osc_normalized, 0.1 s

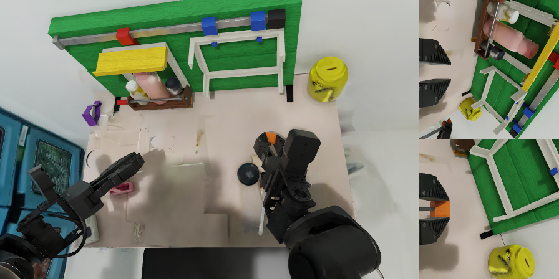R 377 -203 141, 74 16 -65, -10 -93 -35, 26. L 320 118 199, 71 -56 -43, -27 -78 56, 23. Camera 150 -205 829, 32 21 -93, 3 -98 -21

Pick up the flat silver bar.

[0.006, 0.124, 0.079, 0.055, -0.001, 0.047, 1.00, -0.055, -0.148, 0.022, -0.090, 0.082, 0.006, 0.56]
